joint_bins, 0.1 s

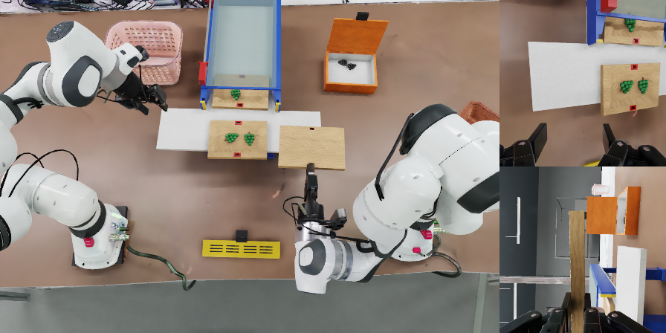R joints 90 13 27 -143 -62 74 -111, 97 -181 243, 100 -7 -2, -2 -3 -100, 16. L joints -24 -46 -10 -156 -28 118 -14, 265 277 332, -2 -35 -94, -5 -94 35, 66. Camera -304 -4 1267, 38 1 -93, -2 -100 -1

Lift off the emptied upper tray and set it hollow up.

129 126 129 126 130 128 129 1 128 128 128 128 128 128 128 190
